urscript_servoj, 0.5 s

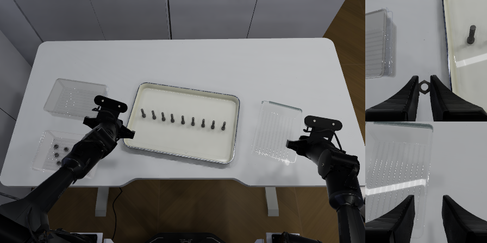R joints -12 67 -39 5 33 -5, 279 -356 121, 56 -12 -82, -21 -98 0, 29. L joints -24 82 -50 35 32 -32, 354 219 107, 61 12 -78, -20 -93 -30, 12. Camera -14 -14 869, 44 2 -90, 1 -100 -2
servoj([-0.2156, 1.1650, -0.6745, 0.0812, 0.5734, -0.0854]) # right
rq_move(181) # right
servoj([-0.4122, 1.4373, -0.8662, 0.6152, 0.5654, -0.5544]) # left
rq_move(224) # left

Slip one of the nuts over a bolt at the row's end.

rq_move(179) # right
servoj([-0.5796, 1.6966, -1.1212, 0.5403, 0.6109, 0.1308]) # left
rq_move(255) # left
